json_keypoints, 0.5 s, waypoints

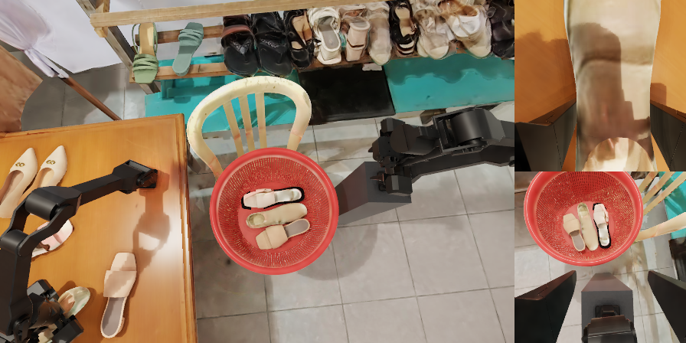R -3 -276 202, 1 41 -91, 100 -3 0, 71. L -401 579 32, -14 16 -98, 70 72 2, 58. Camera -229 16 921, 27 2 -96, 1 -100 -1
{"right": {"points": [-4.3, -326.2, 311.7, -48.1, -275.1, 202.5, 42.5, -277.8, 202.5]}, "left": {"points": [-384.7, 560.5, 149.4, -374.1, 607.3, 32.8, -428.1, 551.5, 31.3]}}

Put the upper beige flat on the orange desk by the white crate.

{"right": {"points": [-3.4, -322.8, 311.2, -47.1, -273.3, 201.2, 43.8, -276.0, 201.4]}, "left": {"points": [-383.8, 560.5, 136.0, -363.7, 616.8, 19.5, -436.7, 541.7, 17.7]}}
